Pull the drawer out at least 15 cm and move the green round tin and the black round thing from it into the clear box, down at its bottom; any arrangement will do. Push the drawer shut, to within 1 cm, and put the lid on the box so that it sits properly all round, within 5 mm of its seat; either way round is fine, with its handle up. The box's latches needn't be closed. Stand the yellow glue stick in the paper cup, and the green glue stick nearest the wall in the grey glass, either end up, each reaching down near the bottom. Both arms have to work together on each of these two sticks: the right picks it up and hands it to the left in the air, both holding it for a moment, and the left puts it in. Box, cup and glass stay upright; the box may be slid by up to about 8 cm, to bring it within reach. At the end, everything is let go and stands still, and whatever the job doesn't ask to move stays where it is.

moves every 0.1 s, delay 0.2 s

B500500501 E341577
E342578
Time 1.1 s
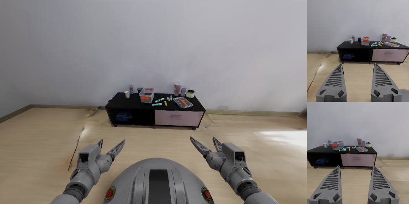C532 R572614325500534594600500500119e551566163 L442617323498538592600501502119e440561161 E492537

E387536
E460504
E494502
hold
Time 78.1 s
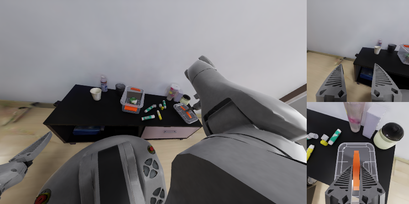C541 R619627388484594530588500547026e559510342 L408610286456538581588501547119e480553140 E469548

R451463499501505500490
R451464499501505500490
R456472500500504500490
R462479501500503500490
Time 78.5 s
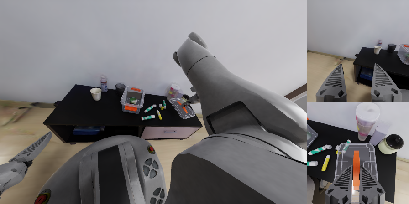C541 R601613387486594531591500541026e539499339 L408610286456538581588501547119e480553140 E469548

R466483500501503500490
R466487500501504500490
R464490501501504500490
R462492503501504500490e473481474
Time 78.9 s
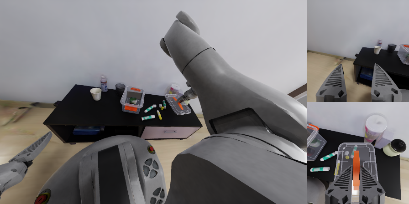C541 R587606386487594532593500536026e523492331 L408610286456538581588501547119e480553140 E469548

R462495503501504500490e476480473
R462495503501503500490
R462497503501503500490
R475495503e508464478
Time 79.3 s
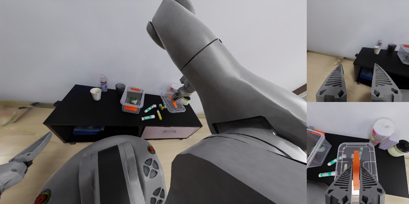C541 R572606386489594532595500531026e515484322 L408610286456538581588501547119e480553140 E469548

R476491506502503501490
R469498502501504500490
R463497503501504500490
R476493505502503500490
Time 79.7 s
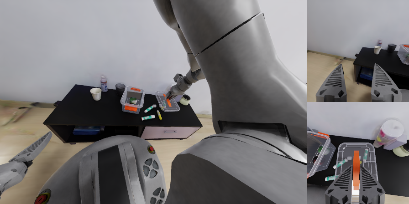C541 R560607386491594532596500526026e517473314 L408610286456538581588501547119e480553140 E469548

R476494506502503501490e511483487
R468498504501504501490e510484487
R463497505501505501490
R476496504501503501490
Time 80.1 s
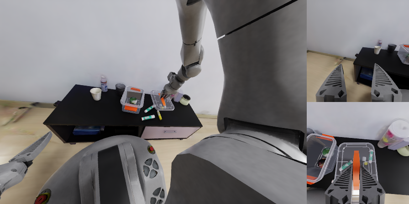C541 R548606386493594533597500523026e520466308 L408610286456538581588501547119e480553140 E469548

R476498503501503500490e507491493
R468500502501504500490e507492493
R462497504501505501490
R476498503501503501490
